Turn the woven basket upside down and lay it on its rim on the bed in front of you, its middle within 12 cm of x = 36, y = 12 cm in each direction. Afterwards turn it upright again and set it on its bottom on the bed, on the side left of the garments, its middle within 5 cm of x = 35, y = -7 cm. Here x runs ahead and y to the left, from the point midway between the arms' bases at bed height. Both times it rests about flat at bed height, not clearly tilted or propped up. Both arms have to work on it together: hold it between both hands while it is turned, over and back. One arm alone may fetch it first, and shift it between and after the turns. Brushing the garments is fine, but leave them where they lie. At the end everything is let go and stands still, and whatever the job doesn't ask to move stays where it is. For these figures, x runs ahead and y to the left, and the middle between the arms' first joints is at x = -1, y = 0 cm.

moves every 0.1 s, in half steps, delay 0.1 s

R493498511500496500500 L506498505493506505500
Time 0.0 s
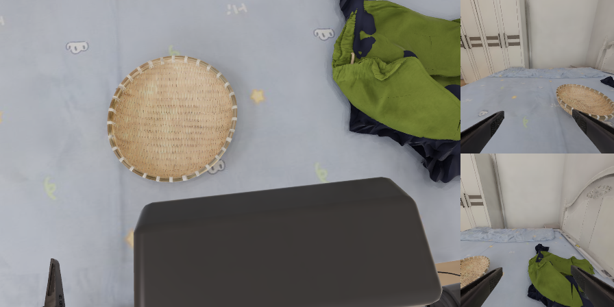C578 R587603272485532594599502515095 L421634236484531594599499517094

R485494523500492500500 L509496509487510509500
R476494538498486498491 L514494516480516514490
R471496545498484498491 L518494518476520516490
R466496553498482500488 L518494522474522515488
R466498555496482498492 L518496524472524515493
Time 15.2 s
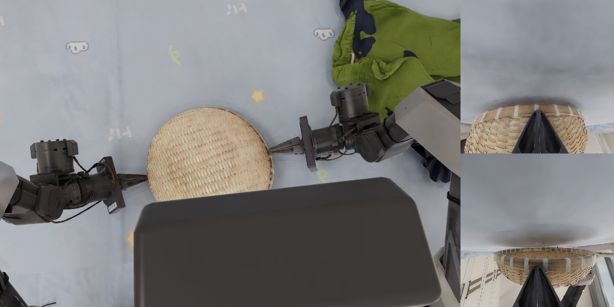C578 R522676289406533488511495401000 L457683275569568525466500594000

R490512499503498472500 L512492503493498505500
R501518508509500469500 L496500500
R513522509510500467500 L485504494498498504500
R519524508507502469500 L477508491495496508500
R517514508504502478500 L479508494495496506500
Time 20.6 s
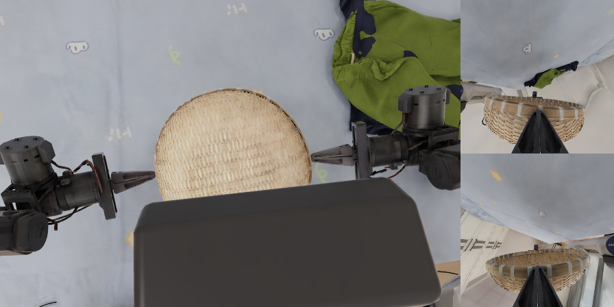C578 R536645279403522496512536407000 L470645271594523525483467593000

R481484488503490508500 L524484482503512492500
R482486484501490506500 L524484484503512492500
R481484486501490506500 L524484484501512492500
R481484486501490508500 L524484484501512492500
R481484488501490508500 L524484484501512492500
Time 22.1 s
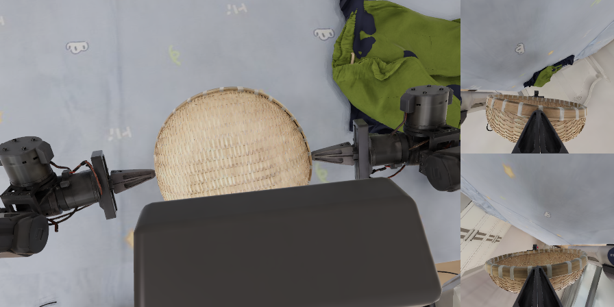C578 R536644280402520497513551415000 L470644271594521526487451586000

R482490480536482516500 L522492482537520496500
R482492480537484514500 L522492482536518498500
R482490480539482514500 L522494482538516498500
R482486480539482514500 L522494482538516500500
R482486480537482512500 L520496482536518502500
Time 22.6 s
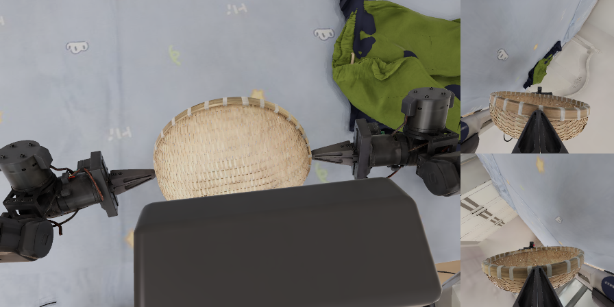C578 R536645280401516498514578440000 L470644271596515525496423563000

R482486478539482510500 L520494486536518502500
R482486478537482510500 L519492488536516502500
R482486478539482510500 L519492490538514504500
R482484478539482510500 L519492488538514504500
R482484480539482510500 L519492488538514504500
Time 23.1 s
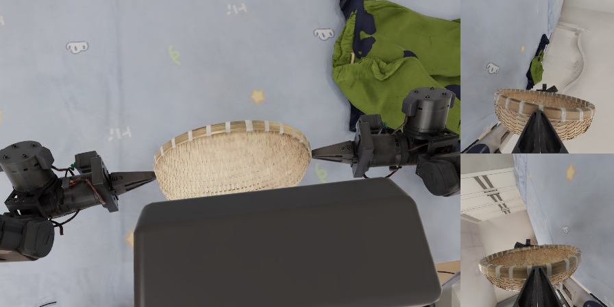C578 R536645281401516498516595473000 L470645271596515524506406533000

R482484478539482510500 L519492488538514504500
R482486478537482510500 L517492488538514504500
R482486478537482510500 L517492488538514504500
R482486480537482510500 L519490488538514504500
R482486480537482510500 L519490488538516504500
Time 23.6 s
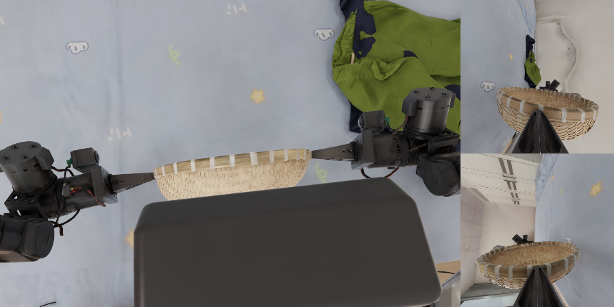C578 R536645280401516497516598509000 L470645271596515524516401499000

R482486480539484510500 L519490488538516504500
R482486482539484508500 L519488490538514502500
R482488480539482508500 L519488490540514502500
R482488482537484508500 L519490488540516504500
R482486484537484508500 L519490488540516504500
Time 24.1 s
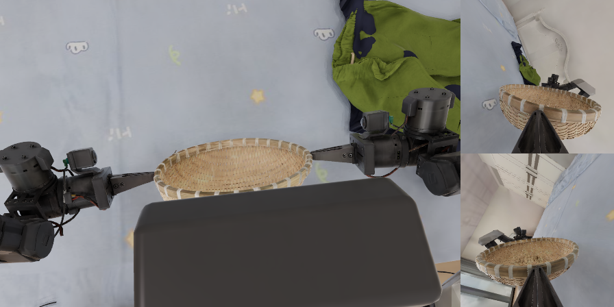C578 R536644280401516496513589544000 L470645271596515524523409465000

R482486482539484508500 L519488490540516502500
R486492484537486508500 L521494494538518502500
R487500487535488508500 L524500501538520502500
R495514489536492506500 L531514515534522500500
R503528492536496502500 L536526522532526499500
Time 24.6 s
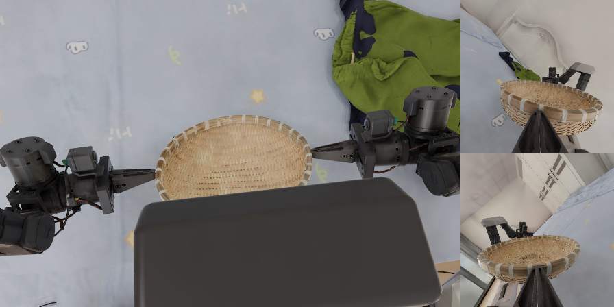C578 R537645281401516498509567574000 L470647274596515522526430434000

R508540497532500499500 L541540531528530499500
R510546501530502497500 L542542537526530499500
R504536498518500498500 L537530526514524498500
R504536498517502496500 L538530524513522495500
R508540503525504495500 L541534533521526496500
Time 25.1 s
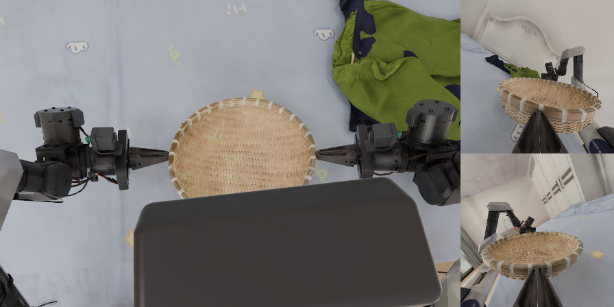C578 R541654282402519506514545588000 L474656284598516509516450415000

R506536503521502496500 L539534530517524496500
R506542501517500494500 L541536531515522496500
R510542505525500491500 L543540535523524494500
R506530505519500494500 L539532526515520496500
R504528502513500493500 L538534522509518495500
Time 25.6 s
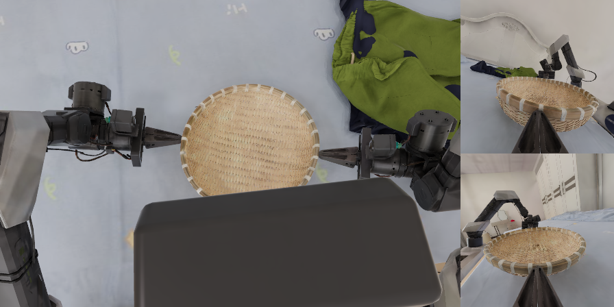C578 R545663284404524515521524595000 L478665294599515497502470405000

R504528504517500492500 L538532522511520495500
R500518504511500495500 L534524518506516497500
R500514500502500498500 L525522511498510500500
R502514500498500496500 L519516508498508500500
R508510499 L507508509
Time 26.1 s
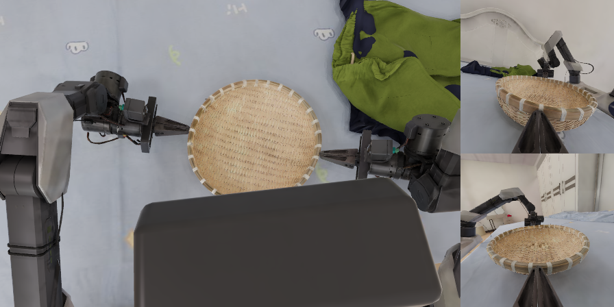C578 R547669285406528519524516596000 L481670300598515490493477403000

R512504499 L496508504
R514500501 L488506503498500502500
R514500501500502500500 L485504506
R512500501 L485500506
R512500501 L485502504500498500500
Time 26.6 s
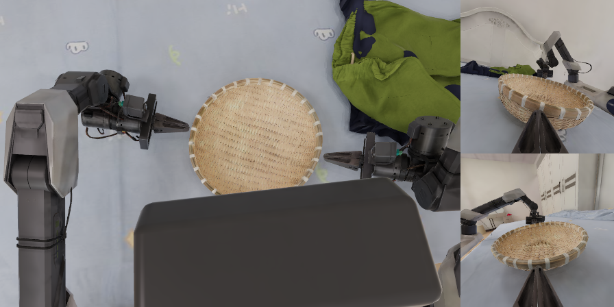C578 R549670285406529518524516596000 L480671301598515488491478403000

R512500501500502498500 L483504504
R510500503 L488502503
R506498503 L494502503
R502498502
hold
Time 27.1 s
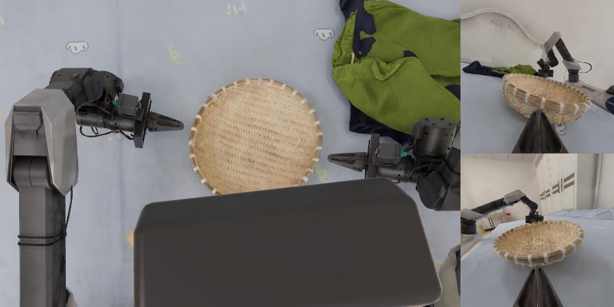C578 R552671284406530519525517595000 L477671302598515488492478403000

hold
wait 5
R516474498500500500538 L486476500499494508538
R531450495500500500538 L470452501500488514538
R542418501504502500540 L457412503508484519540
R544402501506502501540 L455392507510482521540
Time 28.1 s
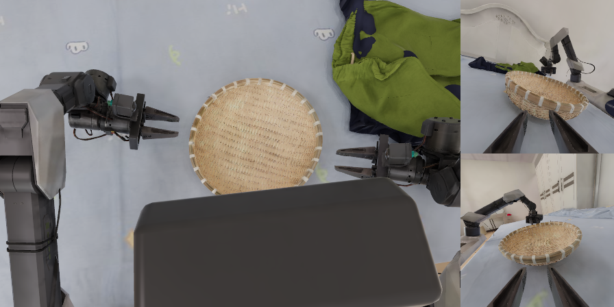C578 R555666282406530518524519595036 L474669302597522493499474404036

R540400502506502499540 L461394504508482521540
R536402502506502499536 L468402501508482521535
R524432503504502500521 L482436498507490511519
R513460505502502500508 L494466497506498503507
R506486505 L500494498
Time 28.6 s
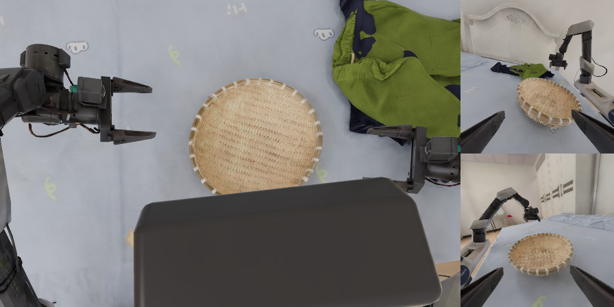C578 R562649282406529519525517595093 L466650303593536506514479403093

hold
hold
hold
hold
hold
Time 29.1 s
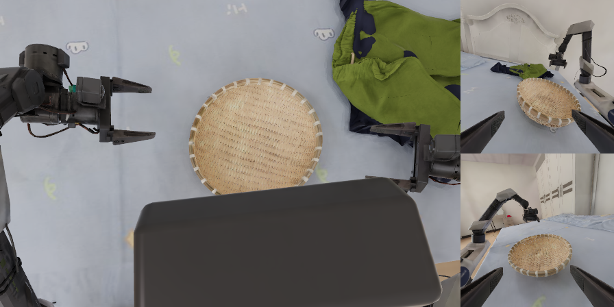C578 R563648282406529519525516595093 L466649303593536506514478403093

hold
hold
hold
hold
hold
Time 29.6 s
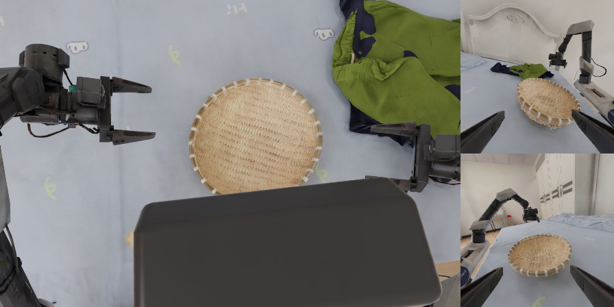C578 R563648282406529519525516595093 L466649303593536506514478403093

hold
hold
hold
hold
hold
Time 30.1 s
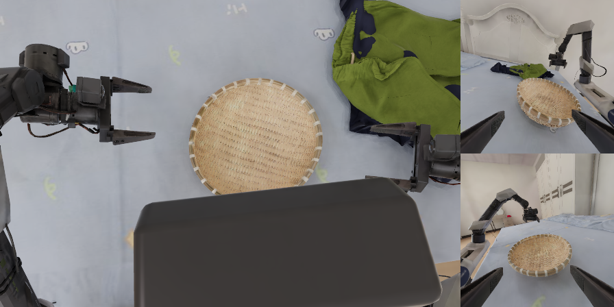C578 R563648282406529519525516595093 L466649303593536506514478403093

done
